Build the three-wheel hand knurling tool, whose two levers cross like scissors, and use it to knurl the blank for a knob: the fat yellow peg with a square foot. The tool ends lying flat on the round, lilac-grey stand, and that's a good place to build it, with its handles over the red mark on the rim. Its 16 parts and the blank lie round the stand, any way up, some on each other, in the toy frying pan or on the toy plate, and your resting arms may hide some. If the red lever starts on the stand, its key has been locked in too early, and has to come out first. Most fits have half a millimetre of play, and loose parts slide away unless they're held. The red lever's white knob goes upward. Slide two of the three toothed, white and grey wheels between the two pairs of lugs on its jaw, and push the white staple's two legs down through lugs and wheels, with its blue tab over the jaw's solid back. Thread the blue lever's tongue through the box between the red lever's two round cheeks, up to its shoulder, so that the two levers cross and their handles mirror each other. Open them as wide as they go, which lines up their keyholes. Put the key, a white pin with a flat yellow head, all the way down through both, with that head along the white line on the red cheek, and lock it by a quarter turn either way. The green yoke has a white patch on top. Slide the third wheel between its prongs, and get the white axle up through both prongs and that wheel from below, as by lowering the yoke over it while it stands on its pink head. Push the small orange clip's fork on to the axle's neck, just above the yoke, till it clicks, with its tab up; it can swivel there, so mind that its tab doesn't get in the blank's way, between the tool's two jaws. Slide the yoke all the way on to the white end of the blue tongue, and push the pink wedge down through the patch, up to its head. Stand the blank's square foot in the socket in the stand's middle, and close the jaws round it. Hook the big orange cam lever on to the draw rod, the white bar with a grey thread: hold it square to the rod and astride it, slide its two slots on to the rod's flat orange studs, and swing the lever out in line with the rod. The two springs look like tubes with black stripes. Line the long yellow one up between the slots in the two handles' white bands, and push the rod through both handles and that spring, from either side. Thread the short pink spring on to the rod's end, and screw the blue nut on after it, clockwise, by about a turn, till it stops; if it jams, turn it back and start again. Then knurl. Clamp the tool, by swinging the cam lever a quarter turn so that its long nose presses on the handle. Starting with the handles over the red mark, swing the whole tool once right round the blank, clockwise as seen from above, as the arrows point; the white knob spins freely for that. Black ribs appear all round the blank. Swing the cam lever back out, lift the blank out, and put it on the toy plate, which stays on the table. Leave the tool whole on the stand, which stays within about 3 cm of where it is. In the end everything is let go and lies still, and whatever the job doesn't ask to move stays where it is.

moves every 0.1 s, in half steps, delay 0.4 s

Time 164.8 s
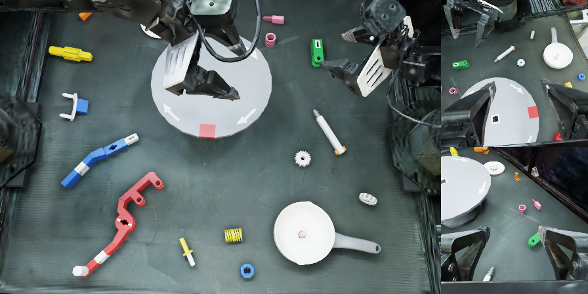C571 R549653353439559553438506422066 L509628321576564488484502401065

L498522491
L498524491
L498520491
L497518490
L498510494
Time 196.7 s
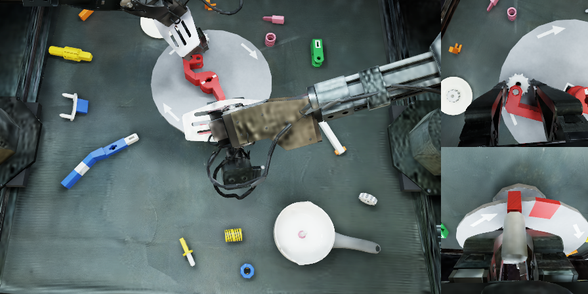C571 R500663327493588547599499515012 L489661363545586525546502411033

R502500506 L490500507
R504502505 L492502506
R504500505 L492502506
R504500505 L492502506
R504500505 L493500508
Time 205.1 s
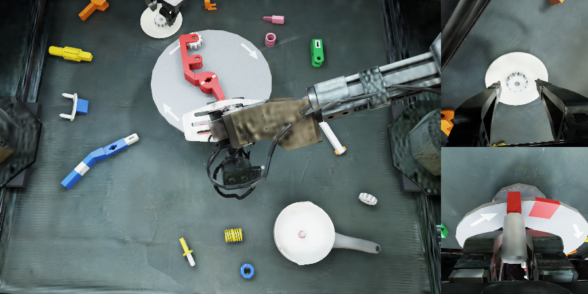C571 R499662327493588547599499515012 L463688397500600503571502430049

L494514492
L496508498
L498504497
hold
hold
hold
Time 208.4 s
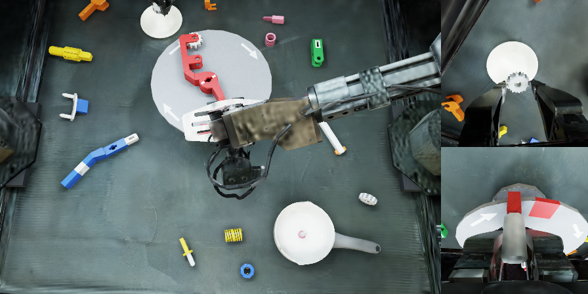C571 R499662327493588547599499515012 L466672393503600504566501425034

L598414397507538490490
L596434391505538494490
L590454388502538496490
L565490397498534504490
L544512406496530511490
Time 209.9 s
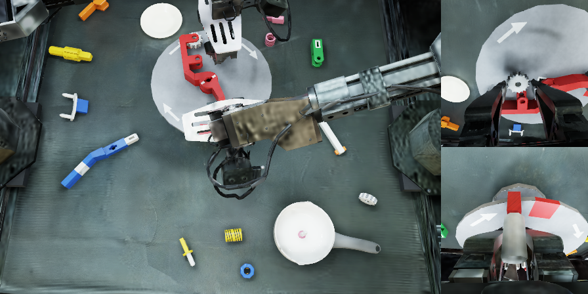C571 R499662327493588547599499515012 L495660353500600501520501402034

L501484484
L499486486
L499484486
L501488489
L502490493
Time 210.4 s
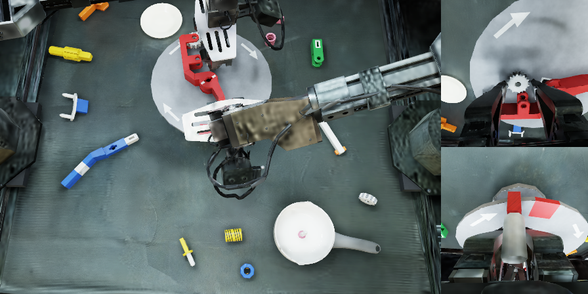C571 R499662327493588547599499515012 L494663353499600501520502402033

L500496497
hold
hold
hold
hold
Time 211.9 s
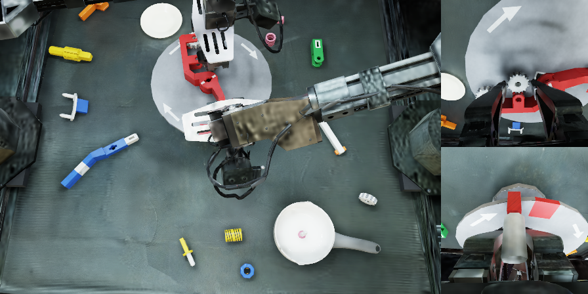C571 R499662327493588547599499515012 L492661351498600501519501402033

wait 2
L492502499
L485502497500502500490
L483500498500504497490
L483500498
L490500500499502496490
L490500500499504496490
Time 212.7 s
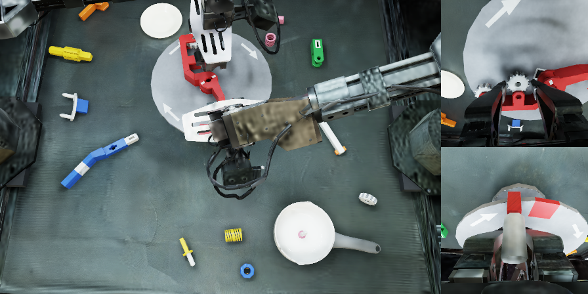C571 R499662327493588547599499515012 L490661350497600501518501402033

L489500499
L490500497
L494502499
hold
hold
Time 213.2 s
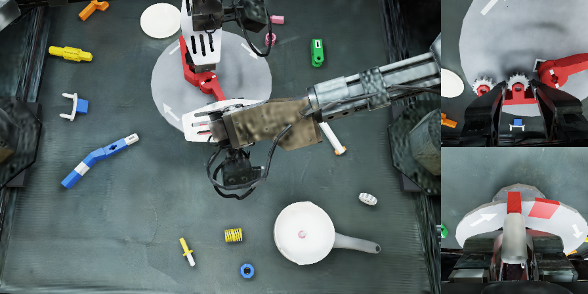C571 R499662327493588547599499515012 L487661349499600501515501401033

hold
hold
hold
hold
R504502502
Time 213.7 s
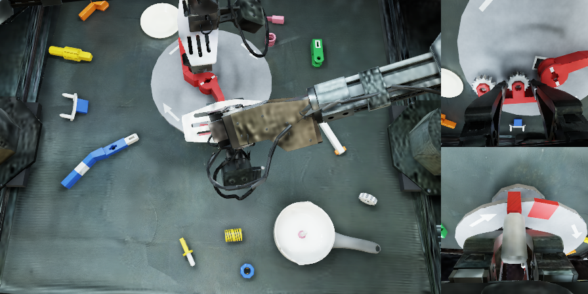C571 R499662326493588547599500516012 L487661349500600501515501401033

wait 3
L500500500502500499514
L498500501502500499506
hold
L502502496
L502500496
L502502496
hold
L502476496
L502448496
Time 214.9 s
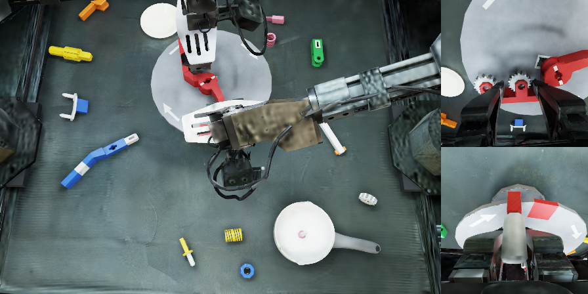C571 R499662326493588547599500516012 L486661350500600501516501401039

L498430497
L496424495502502499500
L454442495504502502521
R495498496 L413462498505500506521
R495498494 L379480497504500509512
R498500494 L365490498504498509500
R496498495 L359500497504498509500
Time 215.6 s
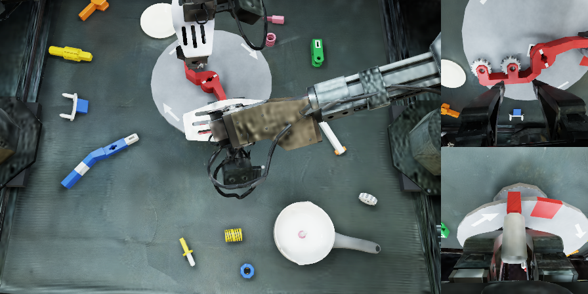C571 R500663327494588548599499514012 L483651347497600501514501401048

R498498497 L359504500504496509500
R496498495 L360514499506496508500
R498498497 L361522496506496508500
R498498497 L364532496504498509500
L364540496504496512500
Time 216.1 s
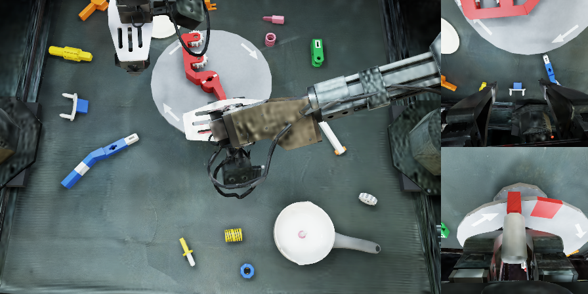C571 R500663327494588548599499514012 L453648343491599504512505401059

L372560494503496520500
L382574494499498526500
L412588494493502540500
L438596497487504553500
L469594499485506557500
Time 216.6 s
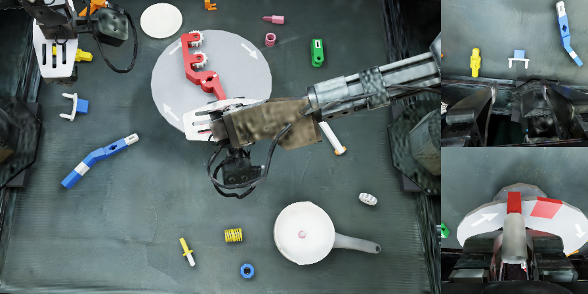C571 R500663327494588548599499515012 L423654340484598507512509401059

L490586500486506554500
L501568502489506541500
L512554506493506530500
L515540506496504521500
L515532506497502515500
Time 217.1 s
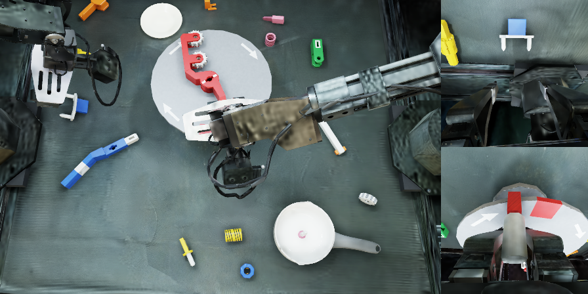C571 R500663327494588548599499515012 L410672338452588501505504400059

L509520506497500510500
L505512506
L502508506
L502506506
L502506506
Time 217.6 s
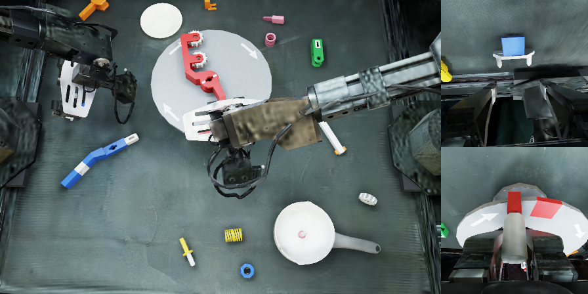C571 R500663327494588548599499515012 L412680338440580499501500400059

L502504506
L501504504
hold
hold
hold
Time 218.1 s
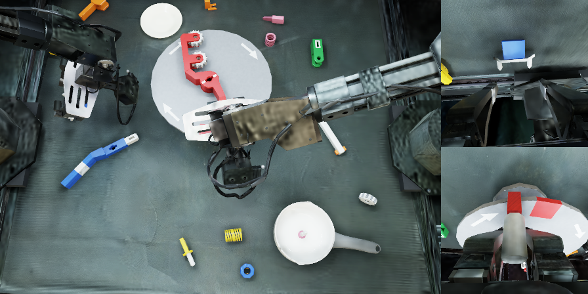C571 R500663327494588548599499515012 L413681338439579499501500400059

hold
hold
hold
hold
L513514500
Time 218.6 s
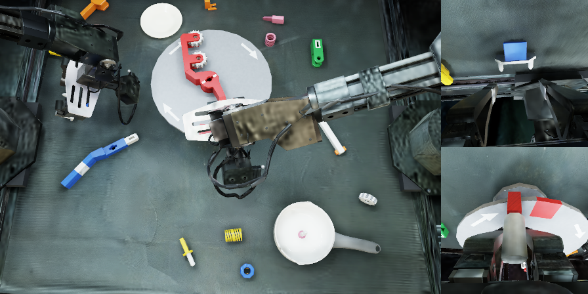C571 R500663327494588548599499515012 L413681338439579499502500400059

L526530501501502502500
L536538500
L537540499
L528536497
L515536496
L508522497
L505510496
L502502496
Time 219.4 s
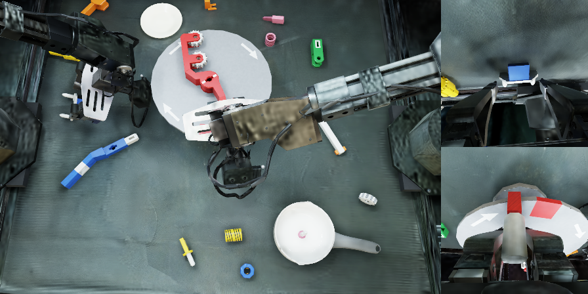C571 R500663327494588548599499515012 L419688339438578499501500400059

L502500496
L502500496
L502500496
L502500496
hold
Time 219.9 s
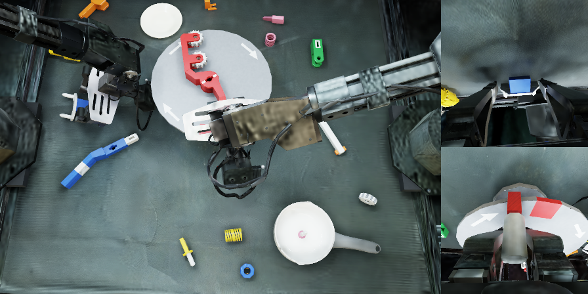C571 R500663327494588548599499515012 L420691339438578499501500400059

L500500497500500500460
L499500498500500500460
L500500500498500501460
L500500500498500501471
L498498501501500502471
L498500501501500502471
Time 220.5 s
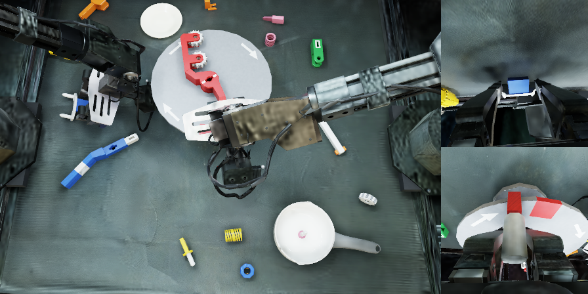C571 R500663327494588548599499515012 L420691339438579500501500400029

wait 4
L484480499
L470460500
L460450500
L457452500
L470462500499500496490
L481470502501500489490
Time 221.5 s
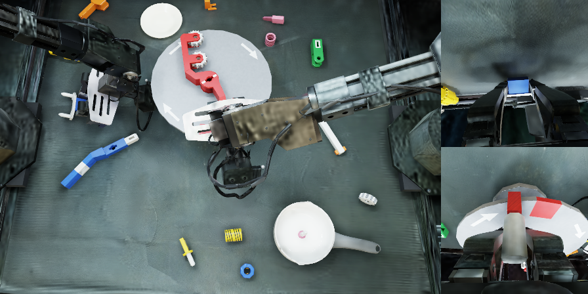C571 R500663327494588548599499515012 L418688339438578500501501400029

L491474502504500482490
L494474502505500481490
L498470504508500474490
L501466504510502467490
L508456504515502451490
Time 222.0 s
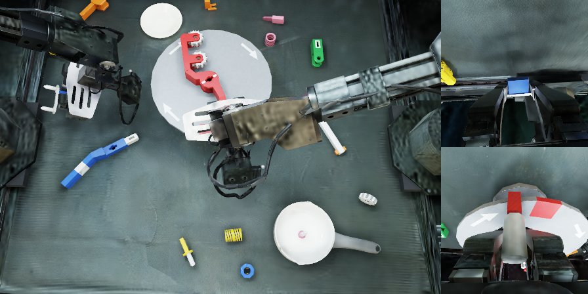C571 R500663327494588548599499515012 L414680339443582502501503400029

L516450505518502438490
L526444508521502429490
L534442509523504425490
L546440510524504419490
L554440511522504417490
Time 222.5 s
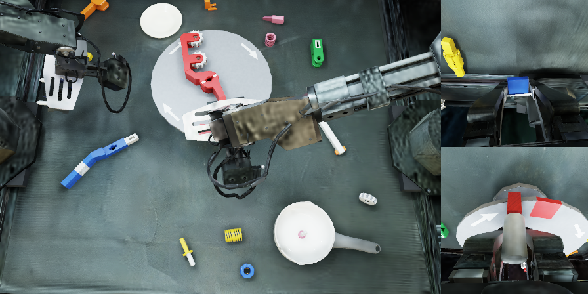C571 R500663327494588548599499515012 L416671340471595511502512401029

L569438518524504416490
L583434520522504417490
L604434524520506417490
L619432527518506418490
L628440533511504426490
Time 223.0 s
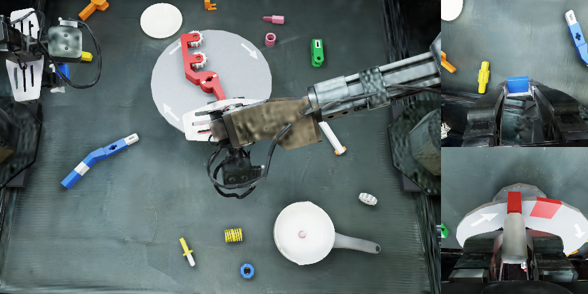C571 R500663327494588548599499515012 L426656342532590529513526404029

L630450532507506434490
L631466533501510442490
L630476532496512445490
L623488529491516449490
L619488530490518450490
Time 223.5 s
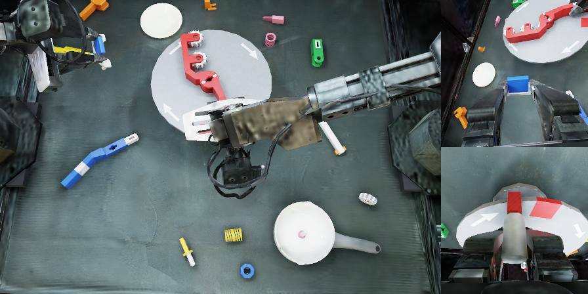C571 R500663327494588548599499515012 L452641348578551535525525407029

L598500526487516457490
L577510522485514464490
L545516516489510476490
L521518514493504488490
L509516508497502492490
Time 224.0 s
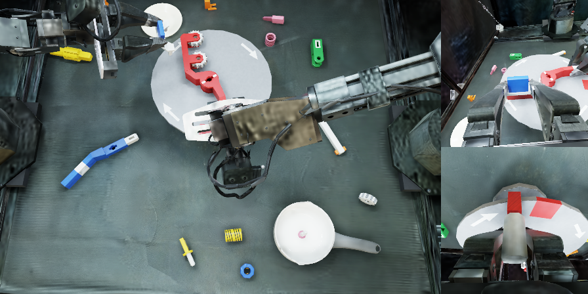C571 R500663327494588548599499515012 L478639353595522523521509403029

L504516509
L502508509
L500502510
L497498510
L498500507
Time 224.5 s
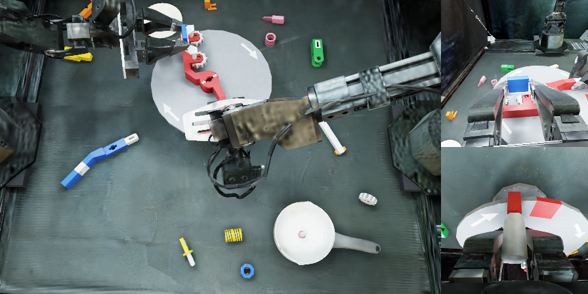C571 R500663327494588548599499515012 L484644353598514516516501401029

L498496507
L497496510
L498500507
hold
hold
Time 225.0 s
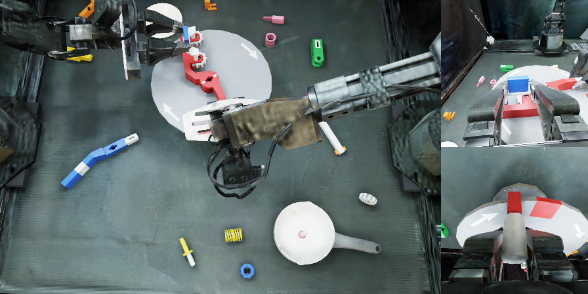C571 R500663327494588548599499515012 L484645354598513516516501401029

hold
hold
hold
hold
hold
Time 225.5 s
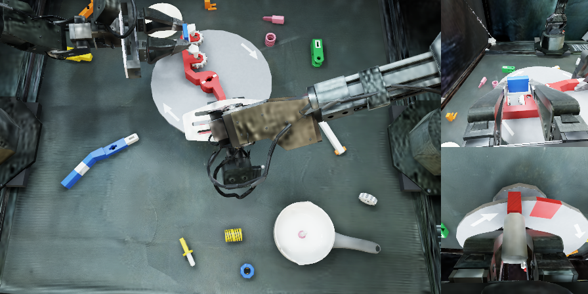C571 R500663327494588548599499515012 L484645355598512517517501401029

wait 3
L504500505
L506506508
L507506510
L508498507
L506494505
L505496504
L505492504
L505492504
L504494502
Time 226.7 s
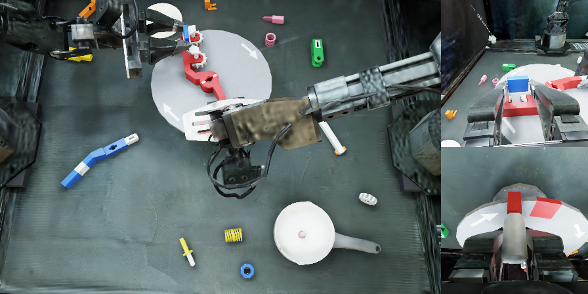C571 R500663327494588548599499515012 L484647356598513517517501401029

L504494502
L504496502
L501496502
hold
hold
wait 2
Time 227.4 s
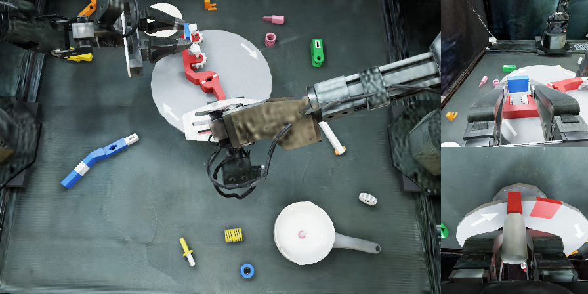C571 R500663327494588548599499515012 L484646356598513517517501401029

L502502499
L502510499501500502490
L502514499
L502514499500502503490
L502514499
L502516499498500504490
L500512500
L500506500
L499506498
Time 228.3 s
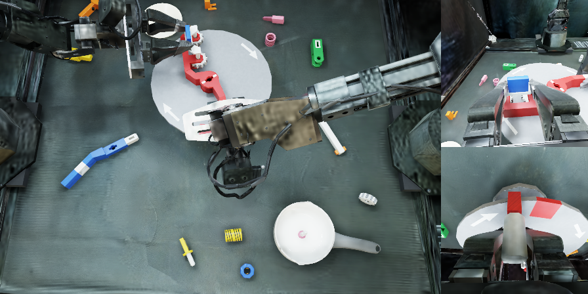C571 R500663327494588548599499515012 L485648356598514516516502401029

L499506498
L499506498
L499506498
hold
L497506500
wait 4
L499508498
L497514500500500497490
L497514500
L497512500499500496490
L497514500
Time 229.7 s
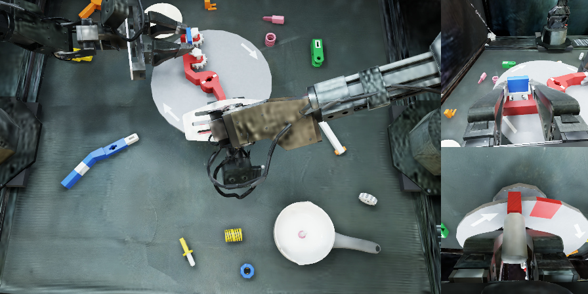C571 R500663327494588548599499515012 L485650356597515517517502401029

L498510501502500496490
L499508498
L497504500
L497504500
L499504498
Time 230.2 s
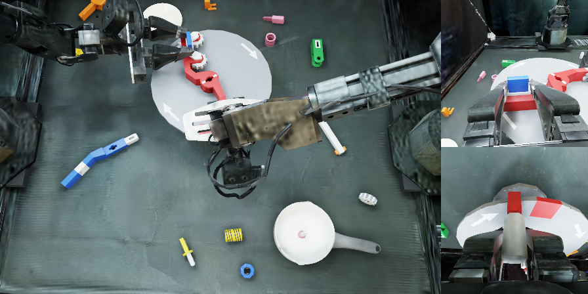C571 R500663327494588548599499515012 L485653356598513517517502401029

L497506500
L497506500
L497504500
L497504500
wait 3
L498506501
L498510501
L500506500
L500506500
L500506500
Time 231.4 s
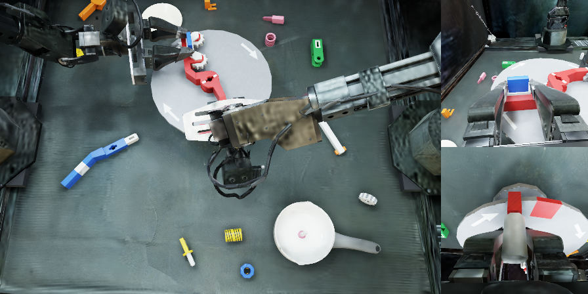C571 R500663327494588548599499515012 L485653356598511517516502401029

hold
hold
L500506500
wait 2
L500506500
hold
L500504500
L500504500
L500504500
hold
L500502500
L500500500
L500500500498500501515
L500502500498500501515
L500502500498500501512
L504496495
L502498493
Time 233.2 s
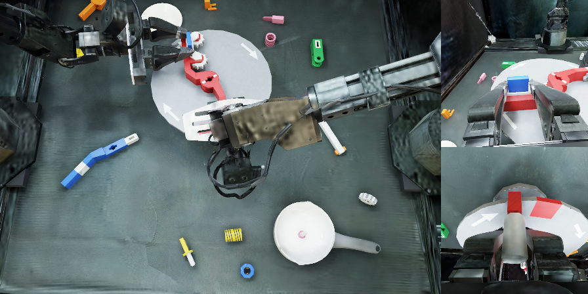C571 R500663327494588548599499515012 L485653356598511517516502401030

L504496495
L504496495
L490484493
L476472491
L464462492
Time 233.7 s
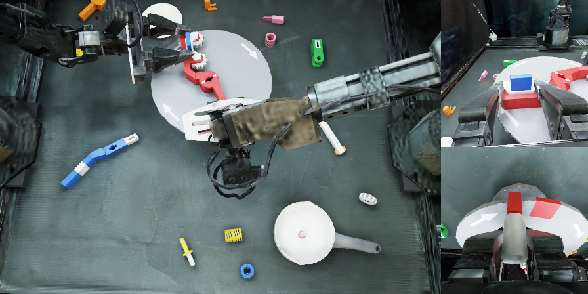C571 R500663327493588547599499515012 L484654357598512518518501402042

L462454499
L466456506502496496500
L472462503
L465484484483492508500
L453506465465486520500
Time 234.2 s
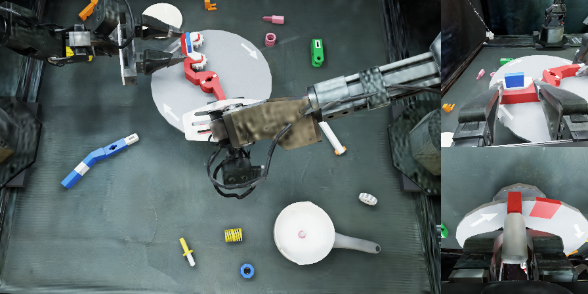C571 R500663327493588547599499515012 L479650354598514516515502401043

L438526439453482528485
L426538420449482532485
R497500492499516498490 L420546412450482533491
R494500489500534500490 L419550414451482535500
R492504483500544500490 L419552411454484535500
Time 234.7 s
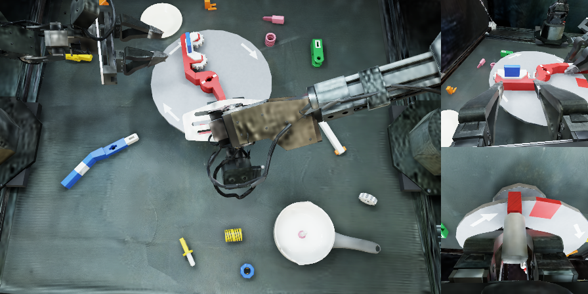C571 R500663327493588547599499515012 L470650349594528519524487404037

R492506483500546500490 L418554412456484538500
R491504484500546500490 L418556412463486544500
R491504484500544497490 L418560412466486548500
R493504490500528497490 L422556418480490556500
R498504497502514499490 L427554425489490561500
